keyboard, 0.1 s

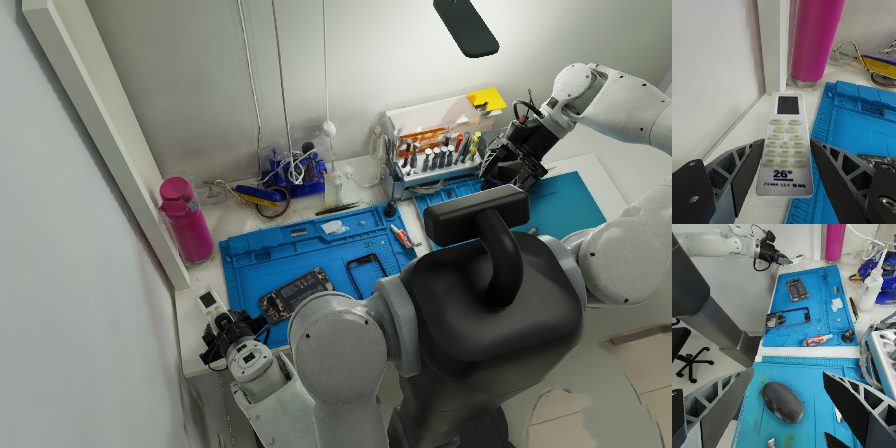R 342 952 720, -60 70 -39, -33 23 91, 73. L -248 1116 473, -46 56 69, 81 -5 58, 46. Camera 1168, 0 84 54, 100 0 0

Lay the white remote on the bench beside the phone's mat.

L> x46
